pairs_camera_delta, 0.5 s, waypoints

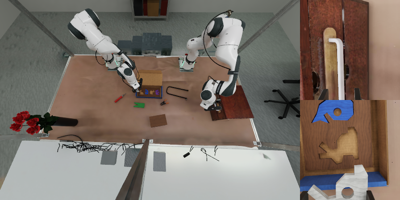R -168 -135 1056, 4 28 96, -13 95 -28, 73. L 625 30 874, 65 21 73, -76 22 62, 35. Camera 1063, -1 -31 -95

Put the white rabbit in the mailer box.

R: position x=-8 y=-2 z=+15 rotation rx=-1.5 ry=-2.0 rz=-2.0 grip=-40 | L: position x=+0 y=+0 z=+0 grip=+1
